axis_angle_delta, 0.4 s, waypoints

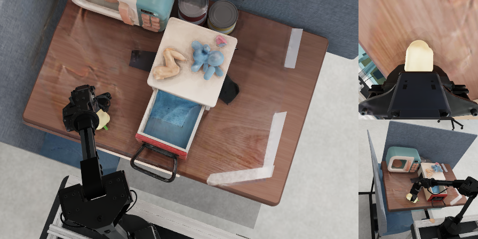R 218 168 25, -2 1 -100, 90 -44 -2, 36. Camera 108 -65 1161, 14 5 -99, 35 -94 0

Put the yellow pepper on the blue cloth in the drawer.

position: 0.7 -2.8 6.6; rotation: -0.78 -0.13 0.61 0.1; gripper: 0.0
